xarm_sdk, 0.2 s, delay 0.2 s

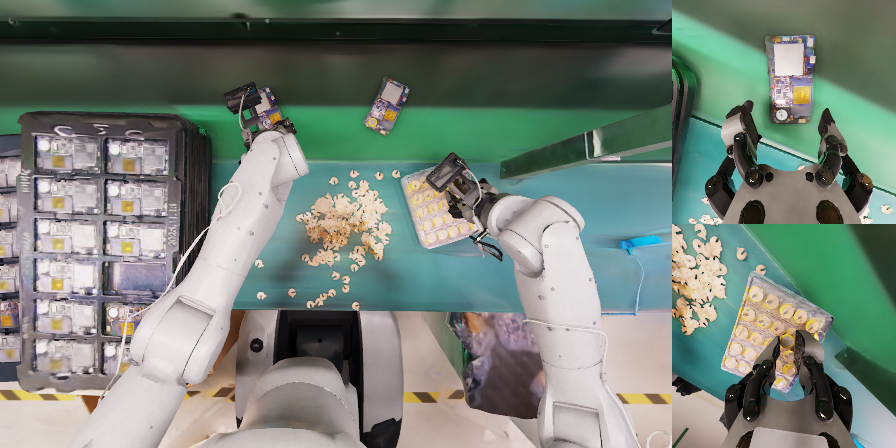R 425 -306 93, 33 26 -91, 71 -70 6, 18. L 569 100 27, 45 22 -86, 41 -91 -1, 83. Camera 367 -63 854, -2 1 -100, 1 -100 -1
right.set_servo_cartesian([425.0, -305.7, 93.5, 176.3, -24.9, 47.0])
right.set_gripper_position(129)
left.set_servo_cartesian([569.4, 100.3, 27.5, -179.2, -30.1, 24.1])
left.set_gripper_position(586)

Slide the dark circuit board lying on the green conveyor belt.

right.set_servo_cartesian([426.1, -306.7, 96.0, 176.0, -25.0, 47.1])
right.set_gripper_position(56)
left.set_servo_cartesian([569.4, 100.4, 27.5, -179.2, -30.1, 24.0])
left.set_gripper_position(585)
